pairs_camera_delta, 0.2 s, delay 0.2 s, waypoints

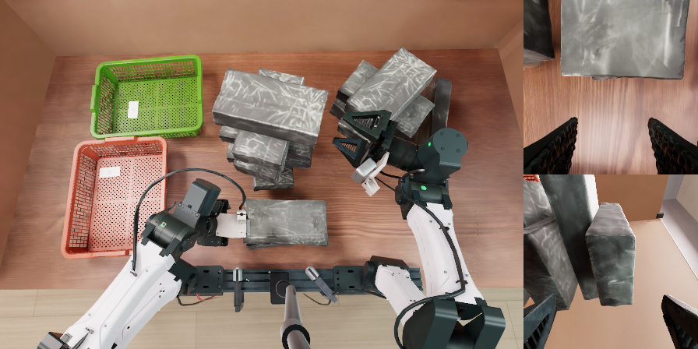R 169 -90 640, -90 -40 15, 1 -38 -93, 88. L -92 120 796, 36 7 93, 1 100 -8, 61. Camera 913, -2 -31 -95

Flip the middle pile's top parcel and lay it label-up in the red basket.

R: position x=+2 y=-5 z=-7 rotation rx=+3.3 ry=+0.8 rz=-0.3 | L: position x=+8 y=-10 z=-12 rotation rx=+2.0 ry=+2.5 rz=+1.1 grip=-1
